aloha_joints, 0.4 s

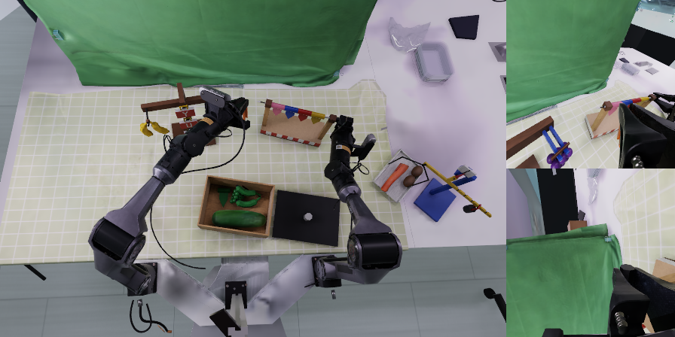R joints -1 91 -46 38 -31 56, 449 -352 186, 90 -26 -34, -33 9 -94, 17. L joints -34 101 -88 -46 12 34, 453 -29 299, 70 -64 -32, -59 -77 25, 6. Camera 22 1 1045, 30 -7 -95, -4 -100 6
[-0.594, 1.770, -1.536, -0.809, 0.204, 0.601, 0.07, -0.025, 1.595, -0.807, 0.669, -0.535, 0.981, 0.17]

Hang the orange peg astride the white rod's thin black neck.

[-0.722, 1.960, -1.722, -0.986, -0.156, 0.848, 0.00, -0.025, 1.595, -0.807, 0.669, -0.535, 0.981, 0.11]
